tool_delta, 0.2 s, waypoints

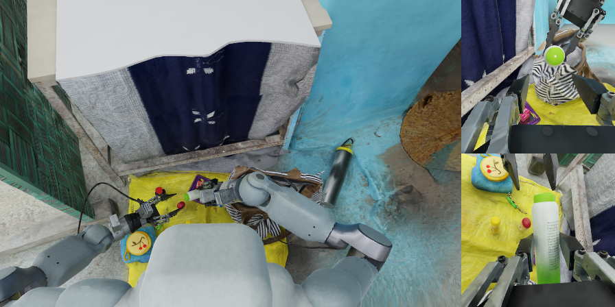R -105 1229 405, -64 74 20, -24 -44 86, 33. L -180 1229 374, 85 17 49, 50 -2 -86, 57. Camera 1483, 1 91 42, 100 -1 0

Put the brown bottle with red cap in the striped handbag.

R473496462508489511483 L468488491507467496501
